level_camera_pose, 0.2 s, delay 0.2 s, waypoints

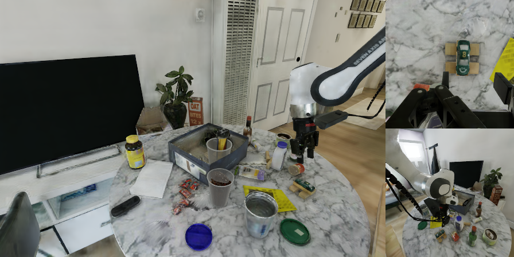R 422 432 588, 14 96 -22, -86 0 -51, 60. Camera 579, -1 44 90, 100 3 0
R606608397514596478414500449060

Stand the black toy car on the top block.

R605608397513596477413500450060
